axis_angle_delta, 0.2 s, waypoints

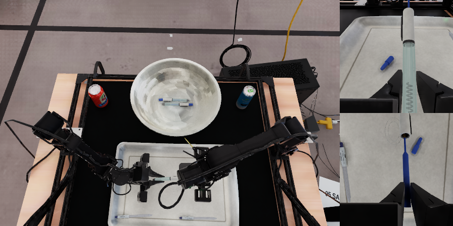R -150 -83 149, 2 16 -99, 100 -1 2, 6. L -148 48 74, 0 -94 -34, -100 0 -1, 13. Camera -307 12 1024, 43 1 -90, 2 -100 0

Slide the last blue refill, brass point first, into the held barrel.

right position: 0.0 2.6 -1.4; rotation: -1.00 -0.02 0.07 1.8; gripper: 0.0
left position: 0.0 0.0 0.1; rotation: -0.73 0.60 0.31 0.3; gripper: 0.0
